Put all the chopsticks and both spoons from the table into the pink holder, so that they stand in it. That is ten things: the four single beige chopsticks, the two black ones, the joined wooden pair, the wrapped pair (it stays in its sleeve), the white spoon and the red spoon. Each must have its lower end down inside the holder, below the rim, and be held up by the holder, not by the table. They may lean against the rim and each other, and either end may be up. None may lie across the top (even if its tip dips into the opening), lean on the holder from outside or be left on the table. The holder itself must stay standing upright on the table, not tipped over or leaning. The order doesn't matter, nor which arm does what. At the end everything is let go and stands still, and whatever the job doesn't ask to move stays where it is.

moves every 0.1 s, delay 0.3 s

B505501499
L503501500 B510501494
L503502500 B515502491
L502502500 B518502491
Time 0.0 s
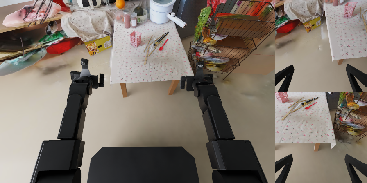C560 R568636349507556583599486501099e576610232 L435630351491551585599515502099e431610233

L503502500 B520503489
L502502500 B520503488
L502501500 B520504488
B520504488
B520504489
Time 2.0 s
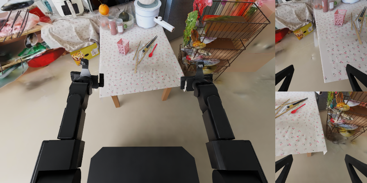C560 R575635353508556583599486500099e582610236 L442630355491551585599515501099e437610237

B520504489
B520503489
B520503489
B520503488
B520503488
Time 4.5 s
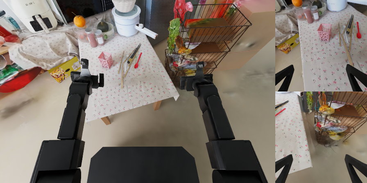C560 R574630348507556583599486501099e580605231 L441625350491551585599515501099e436605232

B521501488
B521501488
B520501488
B520502489
B520502489
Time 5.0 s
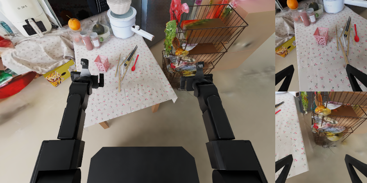C562 R572633344507556583599486502099e580607227 L439628345490551585599515502099e435607227

B520502489
B520501488
B521501488
B521501488
B521501488
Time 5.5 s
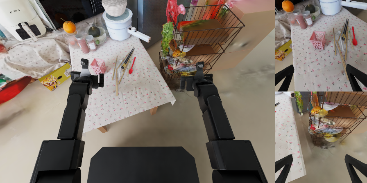C558 R575630353507556583599486501099e582605236 L442625355491551585599515501099e437605237

B521501488
B520501489
B520501489
B520501489
B520502488
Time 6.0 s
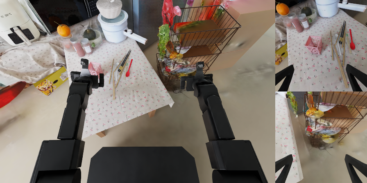C559 R572631351507556583599486501099e580606234 L439626353491551585599515502099e435606234

B521502488
B521502488
B521501488
B521501488
B520501489
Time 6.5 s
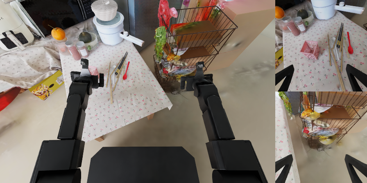C560 R572637349509556583599486499099e577611232 L439632353492551585599515500099e432611235

B520501489
B520501489
B520501488
B521501488
B521502488
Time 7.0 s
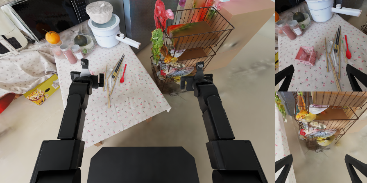C558 R571629355506556583599486502099e579604238 L438624355490551585599515503099e434604237

B521502488
B521502489
B520502489
B520501489
B520501488
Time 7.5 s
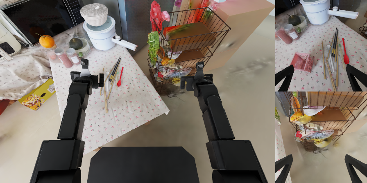C559 R571631350508556583599486500099e578605233 L438626352491551585599515501099e433605234

B520501488
B521501488
B521501488
B521502488
B521502489
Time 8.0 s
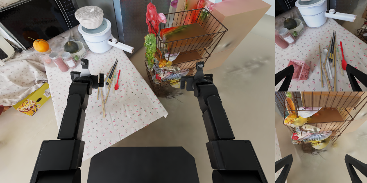C560 R571632350508556583599486500099e578607233 L438627352491551585599515501099e433607234

B521502489
B521501489
B521501488
B520501488
B520501488
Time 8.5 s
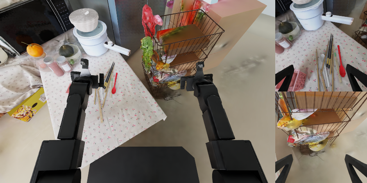C560 R573631347508556583599486500099e579605230 L440626349491551585599515501099e435605231

B520502488
B520502489
B521502489
B521502489
B521501488
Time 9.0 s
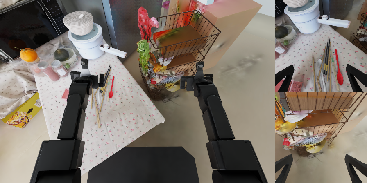C560 R573634350507556583599486501099e580609233 L440629352491551585599515502099e435609234

B521501488
B521501488
B521502488
B521502488
B520502489
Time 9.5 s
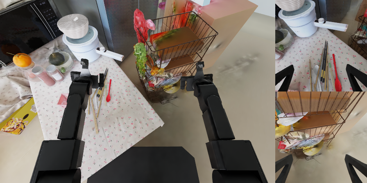C560 R571636350507556583599486501099e578611233 L438631351491551585599515502099e433611232

B520502489
B520501489
B520501488
B516501491
B511501495
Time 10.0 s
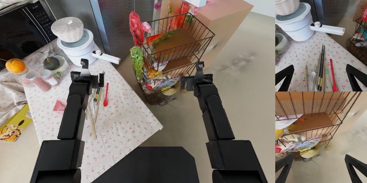C560 R573633350507556583599486501099e580607232 L440628351491551585599515501099e435607233

B506500498
hold
hold
hold
L495502491498499499460
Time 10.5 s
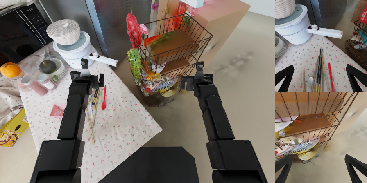C560 R573635347507556583599486501099e580609230 L440630348491551585599515501099e435609230

L490503481497498498460
L485508471497497498460
L479512466496496498460
L482510475496496499472
L482510478497497499488
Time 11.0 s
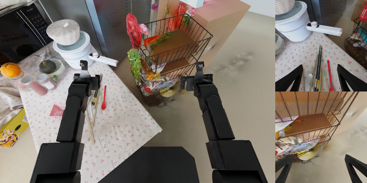C560 R573635347507556583599486501099e580609230 L440631346492554584599513502065e435609228

L483513477498497498500
L480518471496496499500
L480524470495496499500
L482523474496497499500
L481524476496497499500
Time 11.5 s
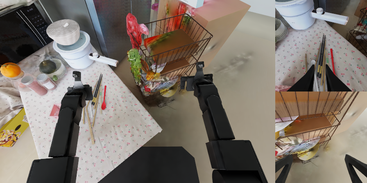C560 R573635347507556583599486501099e580609230 L433638332490560579599508507021e434609217

L481528475495496499500
L482534474494496499500
L484534474494496498500
L484536475493496498500
L484537476493496498500
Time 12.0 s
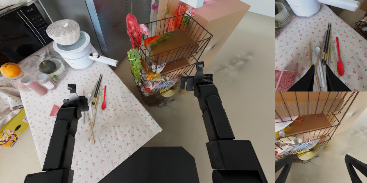C560 R573635347507556583599486501099e580609230 L427648322488564576599505512021e433608208

L485536477494497498500
L486536478494496498500
L487534481493496498500
L489530485494497498500
L491523489496497499500
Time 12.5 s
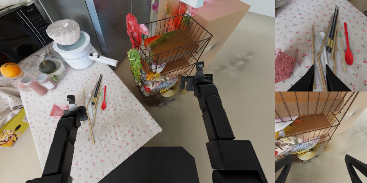C560 R573635347507556583599486501099e580609230 L423662313487570570599502517021e433608204

L492514493497498500500
L493510497
L494510499499499500500
L494511499
L494509500499498499500
